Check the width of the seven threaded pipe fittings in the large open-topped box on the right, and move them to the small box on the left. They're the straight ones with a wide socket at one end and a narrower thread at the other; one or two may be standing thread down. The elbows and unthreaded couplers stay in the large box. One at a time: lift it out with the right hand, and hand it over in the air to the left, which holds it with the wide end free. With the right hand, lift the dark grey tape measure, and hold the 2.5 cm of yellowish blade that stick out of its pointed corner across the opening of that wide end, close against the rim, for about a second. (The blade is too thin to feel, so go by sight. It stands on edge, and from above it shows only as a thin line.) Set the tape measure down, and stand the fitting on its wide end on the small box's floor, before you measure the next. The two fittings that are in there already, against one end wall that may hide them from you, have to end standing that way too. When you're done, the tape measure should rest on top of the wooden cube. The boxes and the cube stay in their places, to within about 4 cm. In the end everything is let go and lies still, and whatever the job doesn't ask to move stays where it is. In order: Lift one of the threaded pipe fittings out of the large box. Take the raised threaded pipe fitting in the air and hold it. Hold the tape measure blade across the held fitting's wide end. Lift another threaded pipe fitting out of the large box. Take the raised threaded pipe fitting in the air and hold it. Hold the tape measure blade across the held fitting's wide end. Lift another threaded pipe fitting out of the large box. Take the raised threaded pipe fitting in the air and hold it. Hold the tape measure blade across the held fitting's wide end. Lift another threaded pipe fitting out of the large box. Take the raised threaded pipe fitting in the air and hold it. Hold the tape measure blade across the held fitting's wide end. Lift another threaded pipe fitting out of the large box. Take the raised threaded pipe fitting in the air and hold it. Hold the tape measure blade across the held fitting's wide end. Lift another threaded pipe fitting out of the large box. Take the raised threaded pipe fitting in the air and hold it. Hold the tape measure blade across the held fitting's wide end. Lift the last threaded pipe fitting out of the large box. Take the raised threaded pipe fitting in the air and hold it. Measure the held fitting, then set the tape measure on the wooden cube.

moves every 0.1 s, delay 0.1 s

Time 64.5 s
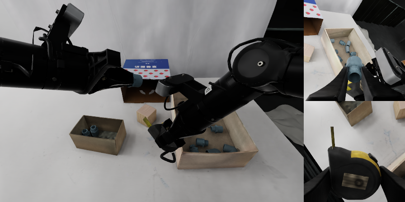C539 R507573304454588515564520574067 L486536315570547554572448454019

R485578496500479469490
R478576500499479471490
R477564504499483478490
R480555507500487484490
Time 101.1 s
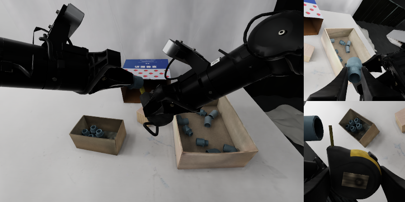C539 R500555309435573522571548552068 L486536315569547554572448454018

R498486503503501502490
R498486503504501502490
R499486503504501502490
R499489503503500502490
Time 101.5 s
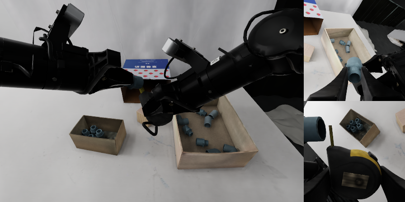C539 R500554309435572522571548552068 L486536315569547554572448454018

R499493503
R500497502
hold
hold
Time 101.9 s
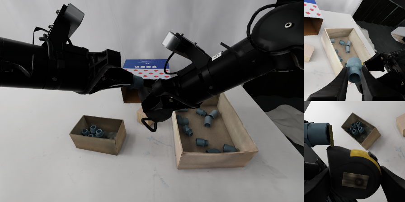C539 R500552310434571524570548553068 L486536315569547554572448454018

hold
hold
hold
hold
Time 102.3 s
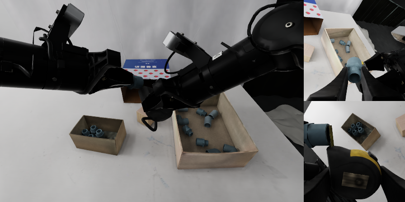C539 R500552310434571524570548553068 L486536315569547554572448454018

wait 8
R508507504500500498490
R515514508501499497490
R520536496502493488490
R520556481502487479490
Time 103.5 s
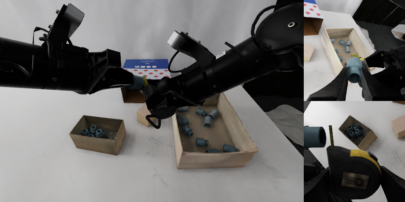C539 R502553312435571526571545554068 L486536315569547554572448454018

R515571473503482471490
R511576473504478467490
R501579481504476466490
R494580487502475466490
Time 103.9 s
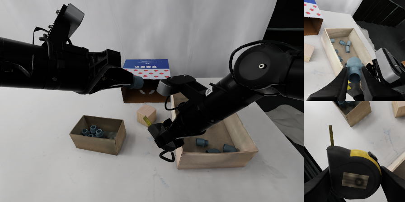C539 R507574304454587516567522571068 L486536315569547554572448454018

R484578495501475468490
R478574499500475470490
R477562505500480477490
R480553506500485484490
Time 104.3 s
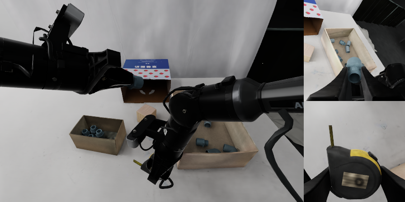C539 R502599301484599505547503588068 L486536315569547554572448454018

R489541504500492490490
R496532502501496495490
R500519502501498497490
R501510501
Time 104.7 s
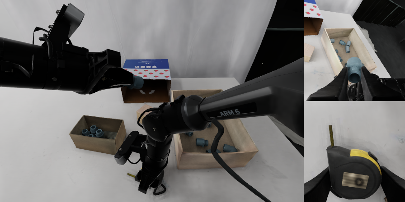C539 R497611302493600503539500592068 L486536315569547554572448454018

R504506499501498498523 L494509504497500504490
R504505498501498498523 L489517508494499508490
R505493499500499498519 L478535514487499516490
R507480498500499497500 L471551518482499522490
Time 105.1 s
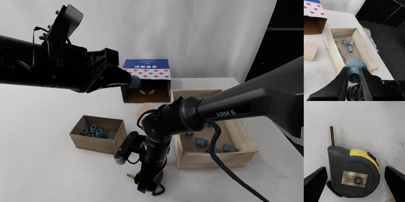C539 R496612303492600505539499592088 L483538317567551554574449457018

R517459504500498498460 L465561520478499526490
R527444510500497499460 L462564520476499528490
R540442520500495500467 L460564521476499528490
R549446526500493500486 L459564521477498529490
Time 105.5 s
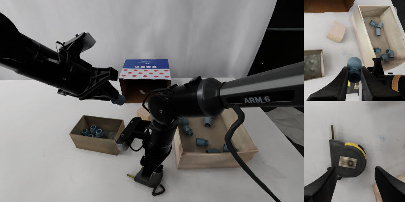C539 R500598306490599507538498593052 L472556325548578541588461472018

R557458531500491501500 L457564521477498530490
R561466533500491502500 L456562521477497530490
R564484535501490504500 L460563513478497527490
R565497537501489505500 L464564504478498524490
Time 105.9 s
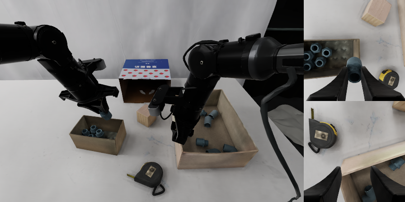C539 R518583319485599509531496595043 L460577334520596520597484481018

R556523532497490503500 L475554493482499517490
R547544526492491501500 L484542487486500512490
R527551514487494498500 L491523488492501507490
R513547505486496497500 L493513489495501505490
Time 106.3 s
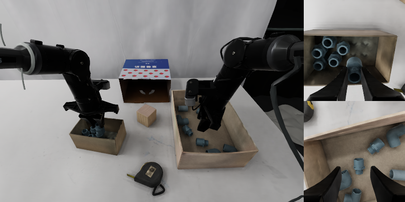C539 R536589330481598504522501597043 L453593334504600504599497485018

R503528500490498498500 L494507492496501503490
R501515498494499499500 L495505493497501503490
R501506498 L496505493497501503490
R501504498 L496505493497501503490
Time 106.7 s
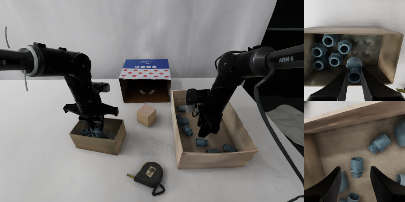C539 R538597332482598495521508598043 L452595334503600503599498485018

R502505497 L496504493497501502490
R502505496 L497503495
R502504496 L499502496
R501503497 L499501497
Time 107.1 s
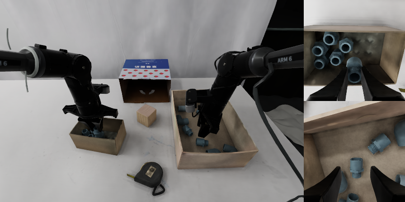C539 R538598332482598495520509598043 L452595333501600501599499485018

R501502497
R501501497
R501501497
R501500498
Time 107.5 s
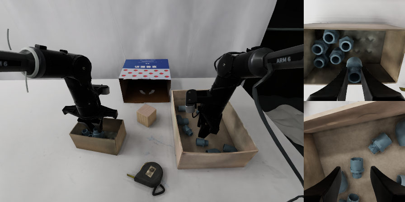C539 R538598332482598494520510597043 L452596332501600501599499485018

R500500498
hold
hold
hold
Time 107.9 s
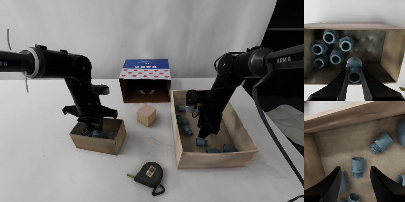C539 R538598332482598493520510597043 L451596332501600500599499485018

R500510499 L501508500
R499519499 L501516500501501501490
R497531500 L501526501
R495538503 L502531503
R494533503 L502528505
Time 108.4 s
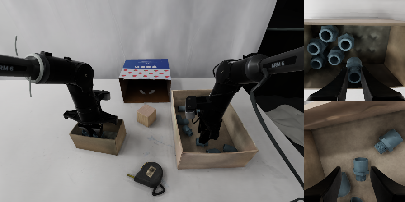C539 R539605330483598491520513597043 L451601330499600498599501483018

R494526503 L502522505
R495514504 L502512505
R496507503 L502506504
R497503503 L502503503
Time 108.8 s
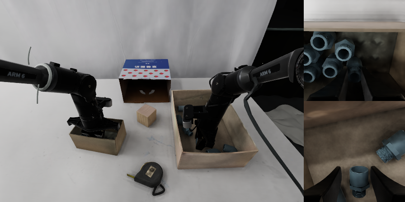C539 R538612330483598492520512597043 L451608331499600500599501483018

R497502503 L502502502
R497501503 L502502502
R497501503 L502502502
R497501502502500500460 L501501502501500499514
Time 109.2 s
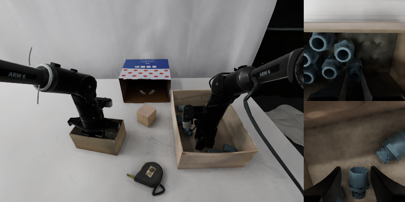C539 R538613330483598492520512597043 L451608331499600500599501483018

R498501501501500500460 L501501502501500499508
R499501500501500500473 L501501502500500499505
R500500500500500500478
R500500500500500500478
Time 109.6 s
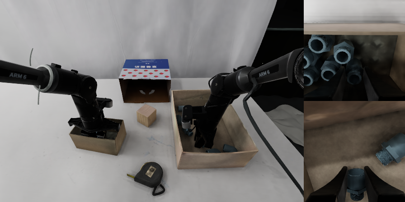C539 R537613330483598493520511597023 L451609332499600500599501483026

R500500500500500500478 L500498501
L501498501
R500490501 L501492501
R501481501 L501485502
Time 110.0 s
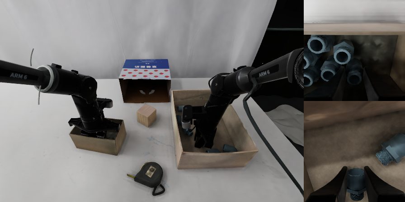C539 R537613330483598493520511597023 L451609332500600500598501482026

R498459502499510501490 L502472504501500499500
R495440504499520502490 L502461505
R487439504496536503490 L515457507509503495508
R480446502493548505490 L527458508515507491508
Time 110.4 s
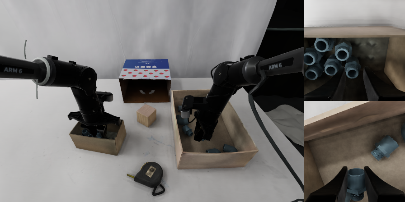C539 R535602331480598495532511594023 L453601333500600502598500482028

R474459501489556507490 L540469506520510487505
R471465501488558509490 L549478505524511484500
R469471501486558511490 L551484501525511482500
R469474502486558511490 L550484499525511481500
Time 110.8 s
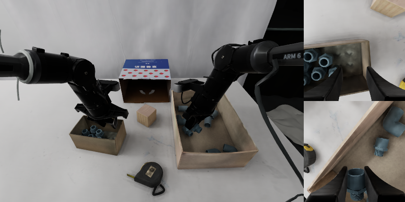C539 R527590332473596499579523557023 L465593335515597521595492471034

R468478504485557512490 L549480496526510480500
R468481506484557513490 L548477493526510479500
R468486507483556515490 L545474489525509479500
R469490506481556516490 L541472487525509479500
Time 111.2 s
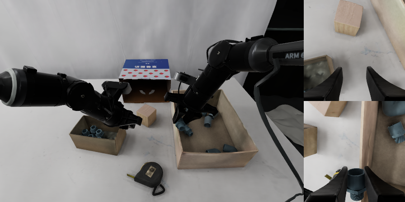C539 R516585331462593502592538493023 L481589333537582543588483456034

R470495504480554516490 L534471485523508480500
R472498504479553516490 L529472484521507481500
R477499504482543514490 L520476486516505485500
R482498504485534512490 L514479489513503488500
